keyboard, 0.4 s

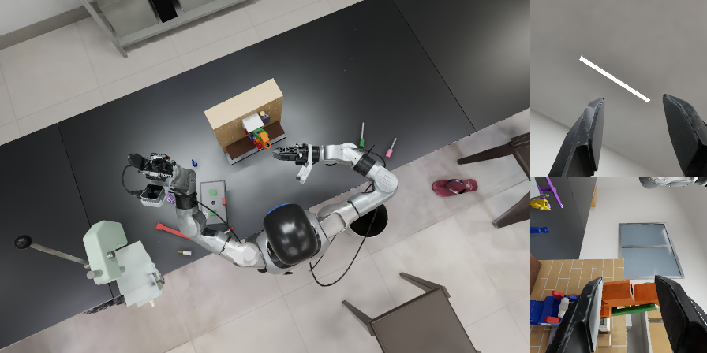R 26 910 275, -100 0 2, 0 -100 2, 40. L -262 619 174, -9 -100 -3, 98 -8 -16, 44. Camera 1189, -1 98 22, 100 1 0

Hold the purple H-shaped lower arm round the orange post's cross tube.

L> a78 f26 s35 i8 e2 l22 x1
